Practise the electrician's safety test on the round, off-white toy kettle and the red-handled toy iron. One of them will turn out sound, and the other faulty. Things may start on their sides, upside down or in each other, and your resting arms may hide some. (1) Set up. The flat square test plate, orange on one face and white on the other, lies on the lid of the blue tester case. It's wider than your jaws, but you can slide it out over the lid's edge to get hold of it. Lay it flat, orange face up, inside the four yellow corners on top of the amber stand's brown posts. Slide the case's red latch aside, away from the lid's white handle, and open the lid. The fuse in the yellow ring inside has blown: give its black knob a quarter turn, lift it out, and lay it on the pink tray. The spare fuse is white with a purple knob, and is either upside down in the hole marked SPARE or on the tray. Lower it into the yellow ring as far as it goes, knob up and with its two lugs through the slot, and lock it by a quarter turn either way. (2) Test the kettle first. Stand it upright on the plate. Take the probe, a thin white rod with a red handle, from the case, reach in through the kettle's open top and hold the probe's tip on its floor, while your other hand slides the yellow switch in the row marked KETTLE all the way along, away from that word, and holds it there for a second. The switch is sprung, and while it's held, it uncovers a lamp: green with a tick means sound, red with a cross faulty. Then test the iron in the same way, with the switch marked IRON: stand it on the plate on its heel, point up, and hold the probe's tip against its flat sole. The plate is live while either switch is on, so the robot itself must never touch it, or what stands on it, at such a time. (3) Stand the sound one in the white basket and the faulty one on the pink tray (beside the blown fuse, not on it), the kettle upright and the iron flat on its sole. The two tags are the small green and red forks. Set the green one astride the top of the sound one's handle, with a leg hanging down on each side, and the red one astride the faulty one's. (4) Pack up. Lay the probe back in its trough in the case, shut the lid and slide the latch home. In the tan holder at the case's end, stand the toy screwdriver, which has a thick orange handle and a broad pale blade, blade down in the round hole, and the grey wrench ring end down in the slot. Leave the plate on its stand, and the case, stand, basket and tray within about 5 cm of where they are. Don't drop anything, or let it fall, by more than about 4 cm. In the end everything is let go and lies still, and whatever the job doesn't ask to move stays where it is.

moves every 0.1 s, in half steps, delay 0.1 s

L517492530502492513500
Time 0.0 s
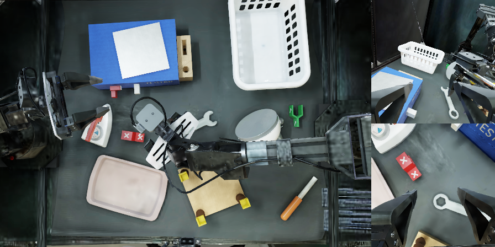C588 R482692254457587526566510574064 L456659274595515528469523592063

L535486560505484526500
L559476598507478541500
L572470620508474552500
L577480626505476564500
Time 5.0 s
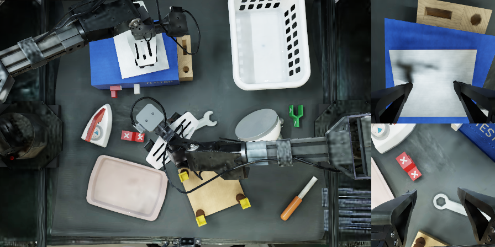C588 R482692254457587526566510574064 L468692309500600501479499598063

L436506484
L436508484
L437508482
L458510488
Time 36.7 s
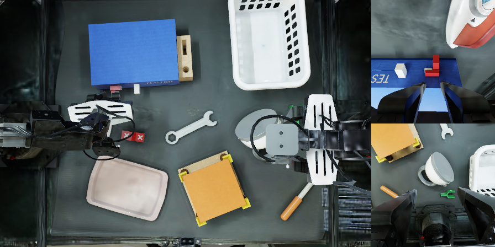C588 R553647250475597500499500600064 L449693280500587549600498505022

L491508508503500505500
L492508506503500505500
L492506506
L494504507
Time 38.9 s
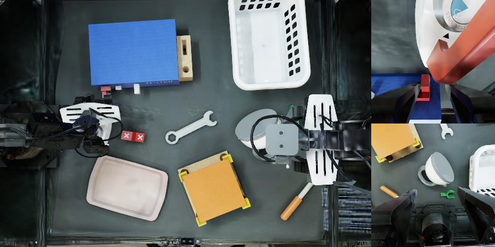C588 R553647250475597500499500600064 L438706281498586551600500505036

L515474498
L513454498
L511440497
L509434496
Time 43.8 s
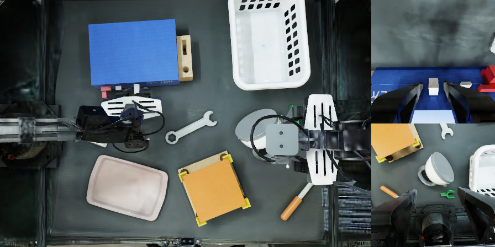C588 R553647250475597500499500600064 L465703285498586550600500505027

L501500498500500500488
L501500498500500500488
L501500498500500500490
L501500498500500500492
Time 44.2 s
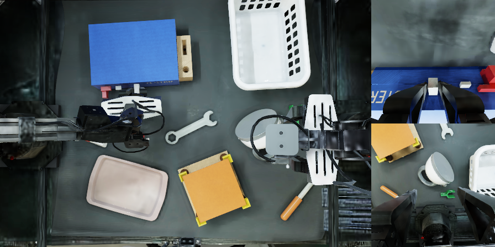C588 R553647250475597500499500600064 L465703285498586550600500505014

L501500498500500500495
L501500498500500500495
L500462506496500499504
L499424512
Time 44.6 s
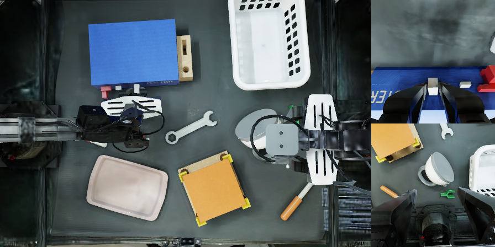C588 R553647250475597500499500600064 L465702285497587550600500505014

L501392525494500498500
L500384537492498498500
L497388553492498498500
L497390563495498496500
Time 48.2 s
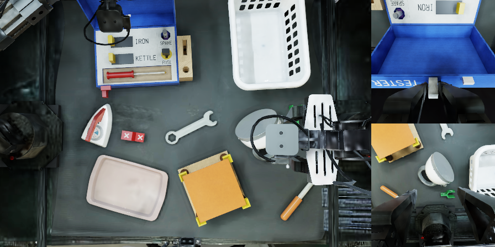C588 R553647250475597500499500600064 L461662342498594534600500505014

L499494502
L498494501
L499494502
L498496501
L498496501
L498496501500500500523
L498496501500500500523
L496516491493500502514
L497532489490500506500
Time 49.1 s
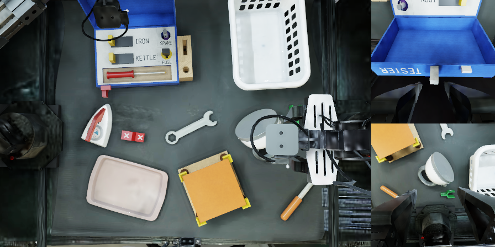C588 R553647250475597500499500600064 L462657344501592539600497505035

L497532489490500506500
L496530493492500506500
L497524495495500505500
L497482497
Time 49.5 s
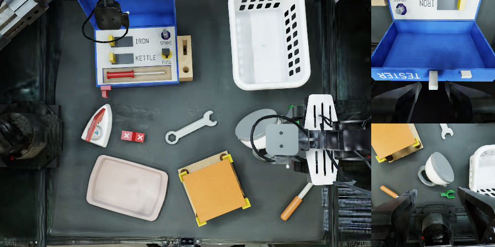C588 R553647250475597500499500600064 L461659343500593536600499505035

L501438498
L505422497499494498500
L509428496500488494500
L528466481494468490500
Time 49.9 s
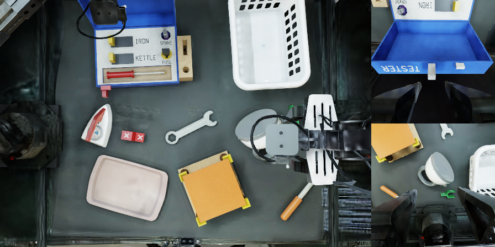C588 R553647250475597500499500600064 L461651342498594534600500507035

L546496469490448485500
L569534449483426485500
L581556434482412484500
L582572424484406489500
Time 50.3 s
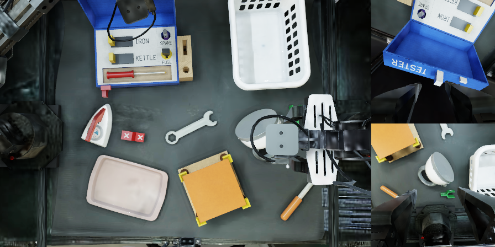C588 R553647250475597500499500600064 L469655336493597523585494552035

L579580419487404494500
L574588415491402502500
L569592411494402507500
L558594414497412510500
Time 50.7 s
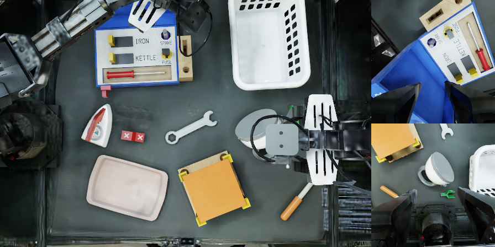C588 R553647250475597500499500600064 L480673322482598508535499594035

L548596418501420511500
L531578442502446509500
L515564463500470506500
L505534481501488502500
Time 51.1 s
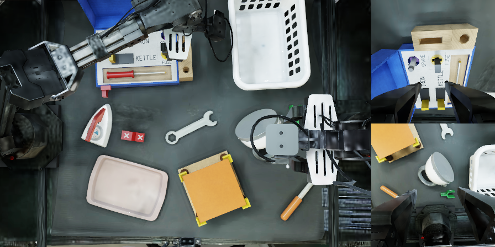C588 R553647250475597500499500600064 L486687312474597499498500600035

L505512491
L504498493
L506494493
L506494493
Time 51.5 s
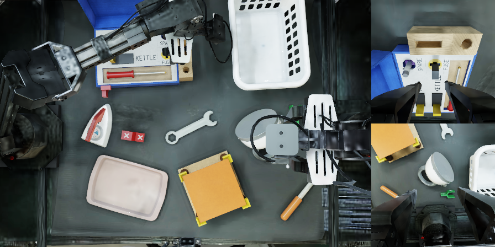C588 R553647250475597500499500600064 L486691311473596498494500600035

L506494493
L506494493
L504494495
L503494497
L500494500
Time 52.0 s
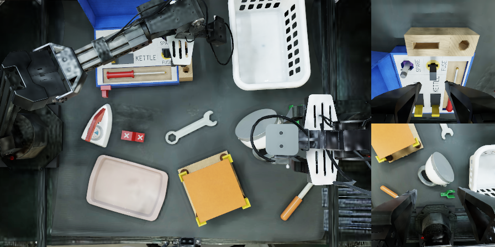C588 R553647250475597500499500600064 L486691310473596499495500600035

L499496502
L500496500
hold
L500496500
L500496500
L499496502
L499496502
L500496500
L499496502
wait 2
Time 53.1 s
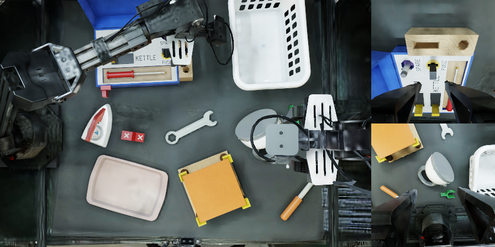C588 R553647250475597500499500600064 L486690310474596499495500600035

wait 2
L494524498500500500495
L488548499498500499495
L488554499
L487548501
L491528502
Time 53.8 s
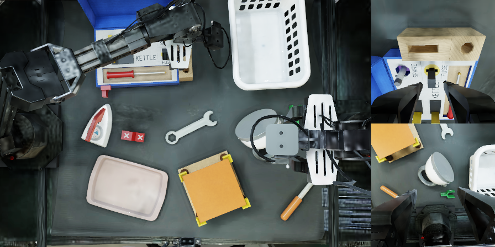C588 R553647250475597500499500600064 L485697309473596499496500600031

L493512504
L495502505
L496500505
L496500505
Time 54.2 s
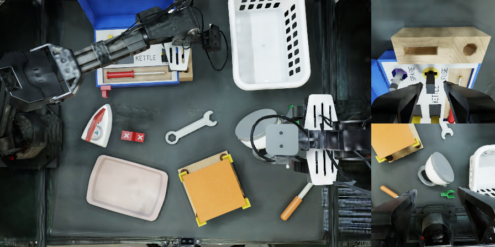C588 R553647250475597500499500600064 L484700309474596499496500600031

L496502505
L497500503
hold
L499500502501500498469
L500500500500500500469
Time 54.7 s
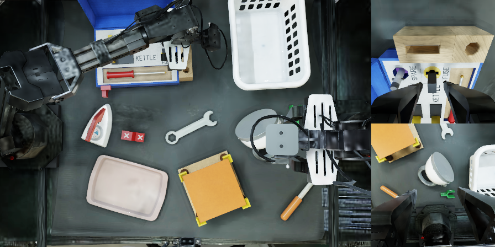C588 R553647250475597500499500600064 L484700309474597499495500600017

L502500501501500498484
L500500500500500500488
L500500500500500500488
L500500500500500500488
L502500501500526500490
L500500500500552500490
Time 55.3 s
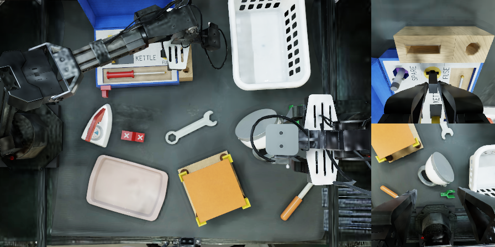C588 R553647250475597500499500600064 L484700310474597499497500600012

L502502499502578501490
L502500501504590501490
L502500501504596501490
L502500499502596501490
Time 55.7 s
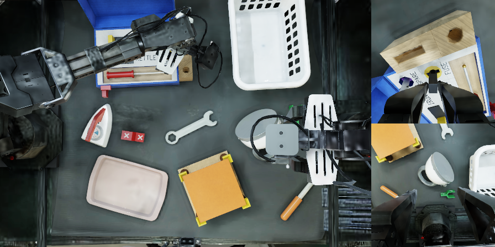C588 R553647250475597500499500600064 L484699311478597513550500587012

L502502499502596501490
L503504497502596501490
L503504497502592501490
L502504494502590501490
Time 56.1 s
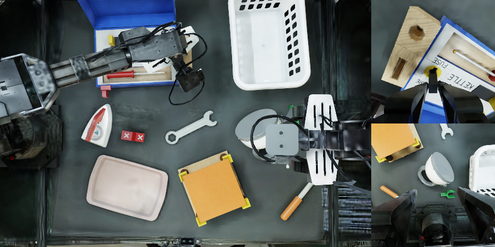C588 R553647250475597500499500600064 L484699311490597523590499543012

L502504494502574501490
L502504494502558501490
L499506496499534502490
L499508498499514502490
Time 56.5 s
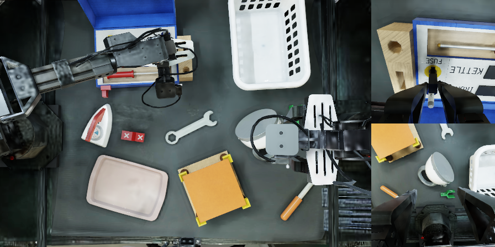C588 R553647250475597500499500600064 L485698311500596527600498507012

L499490496
L497468495
L499452496
L499446496
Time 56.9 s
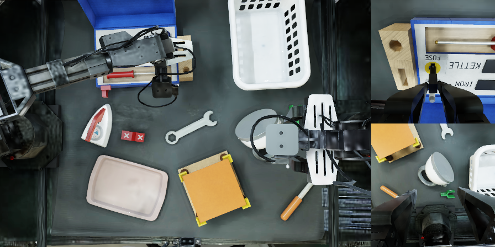C588 R553647250475597500499500600064 L485693311501596527600498506012

L501468496
L505486497
L507500498
L507502498
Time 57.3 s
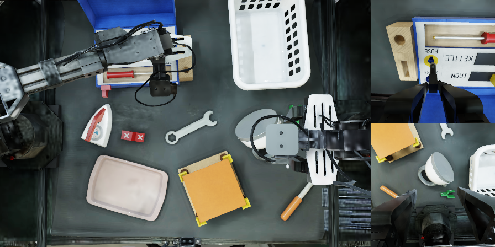C588 R553647250475597500499500600064 L484689311500596526600499506012

L507502498
L505504497
L502504499
L501508498
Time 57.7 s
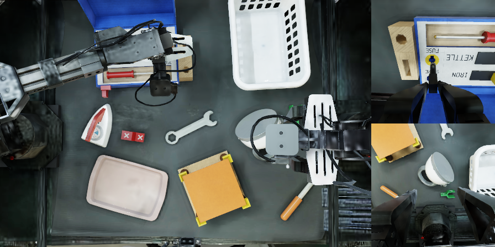C588 R553647250475597500499500600064 L485688311500596527600498506012

L501506498
L501506498
L502506499
hold
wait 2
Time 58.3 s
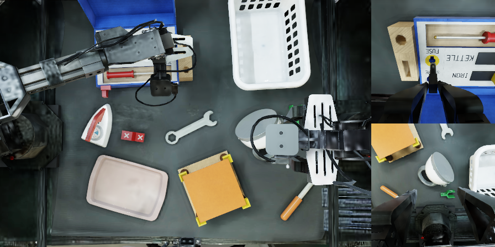C588 R553647250475597500499500600064 L485689311500596526600499505012

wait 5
L499486489496502499490
L497474480494502500490
L496474449484504499490
L498474418474506497490
L496492382461510497490
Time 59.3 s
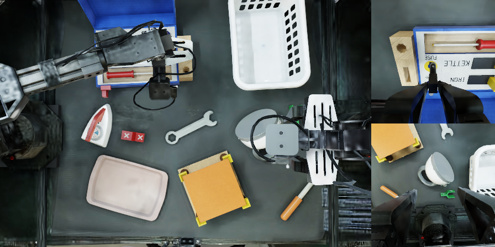C588 R553647250475597500499500600064 L484687306499598519600500504012

L492508360452512499490
L484520350448512500490
L481522347448512500490
L477520346446510501490
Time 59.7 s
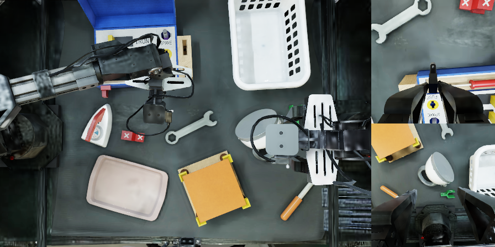C588 R553647250475597500499500600064 L484689282501600492600499496012

L475518345444508501490
L473516345444504501490
L472512349444502501490
L471508346442498500490
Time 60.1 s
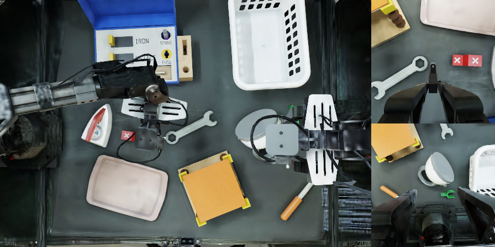C588 R553647250475597500499500600064 L481694252499590456600497491012

L469506346439496501490
L469508346439490501490
L470510350439484503490
L473524376446478507490
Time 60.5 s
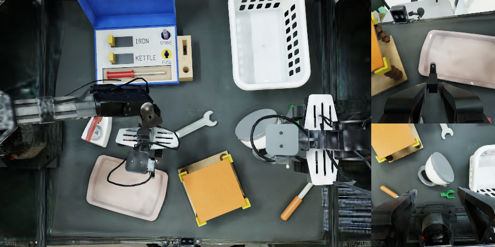C588 R553647250475597500499500600064 L476695225502569428600493496012

L477538398454476510490
L483548437470480510490
L486552463481486509490
L490534485490492507490
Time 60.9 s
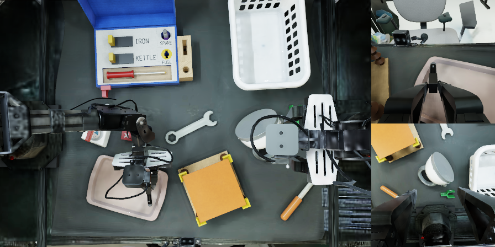C588 R553647250475597500499500600064 L474702212508554416600495507012

L491518493494494507490
L489506495496498505490
L487506494
L488506497
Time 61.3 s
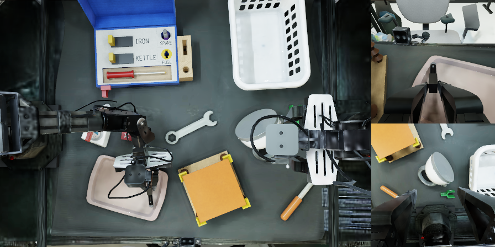C588 R553647250475597500499500600064 L475704212509553416600496509012

L488504497
L491502495
L494502498
hold
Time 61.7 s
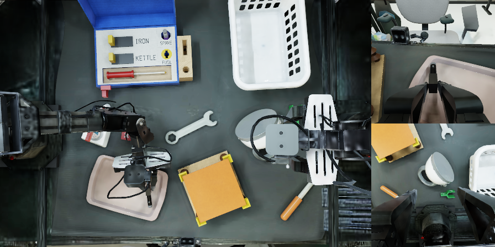C588 R553647250475597500499500600064 L474704211509552415600498509012

hold
hold
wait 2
L502512501496500499490
L502528501494500500490
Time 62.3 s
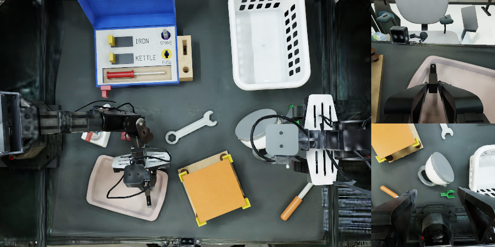C588 R553647250475597500499500600064 L473705211508551415600498508012

L501532504
L505528505
L507514506
L506506508
